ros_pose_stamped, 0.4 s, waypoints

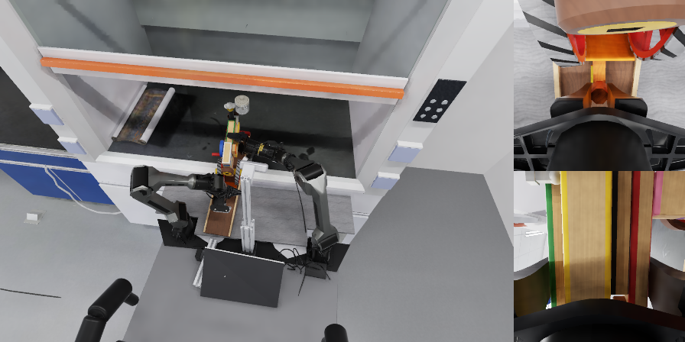R 346 153 163, 17 98 4, 23 0 -97, 79. L 143 143 34, 36 2 -93, 5 -100 0, 19. Camera -461 -101 1108, 57 10 -82, 17 -98 1
right_pose: {position: {x: 0.3459, y: 0.1530, z: 0.1628}, orientation: {x: -0.691, y: -0.021, z: -0.145, w: 0.708}}
right_gripper: {position: 0.0792}
left_pose: {position: {x: 0.1429, y: 0.1427, z: 0.0338}, orientation: {x: -0.983, y: -0.026, z: -0.183, w: 0.005}}
left_gripper: {position: 0.0189}

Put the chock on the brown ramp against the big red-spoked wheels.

right_pose: {position: {x: 0.3594, y: 0.1437, z: 0.1618}, orientation: {x: -0.691, y: -0.002, z: -0.150, w: 0.707}}
right_gripper: {position: 0.0643}
left_pose: {position: {x: 0.1339, y: 0.1446, z: 0.0276}, orientation: {x: -0.984, y: -0.021, z: -0.176, w: 0.006}}
left_gripper: {position: 0.0040}
